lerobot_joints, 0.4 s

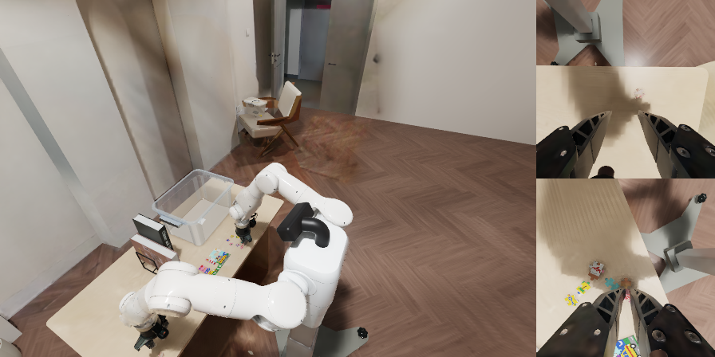R joints 20 -89 -87 -80 -73 -13 -27, 446 -185 20, 1 0 -100, -93 36 -1, 13. L joints -31 -59 93 -80 29 -38 5, 419 393 72, 0 0 -100, -11 99 0, 39. Camera -158 501 1169, 43 -67 -61, -84 -54 0
{"right_j1.pos": 20.1, "right_j2.pos": -89.0, "right_j3.pos": -86.5, "right_j4.pos": -80.2, "right_j5.pos": -73.1, "right_j6.pos": -13.0, "right_j7.pos": -27.4, "right_grip.pos": 15, "left_j1.pos": -30.9, "left_j2.pos": -58.6, "left_j3.pos": 92.6, "left_j4.pos": -80.2, "left_j5.pos": 29.1, "left_j6.pos": -38.4, "left_j7.pos": 5.3, "left_grip.pos": 46}

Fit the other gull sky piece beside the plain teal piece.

{"right_j1.pos": 18.9, "right_j2.pos": -88.9, "right_j3.pos": -86.7, "right_j4.pos": -79.2, "right_j5.pos": -73.3, "right_j6.pos": -12.9, "right_j7.pos": -27.3, "right_grip.pos": 12, "left_j1.pos": -30.9, "left_j2.pos": -58.6, "left_j3.pos": 92.6, "left_j4.pos": -80.2, "left_j5.pos": 29.1, "left_j6.pos": -38.4, "left_j7.pos": 5.3, "left_grip.pos": 46}
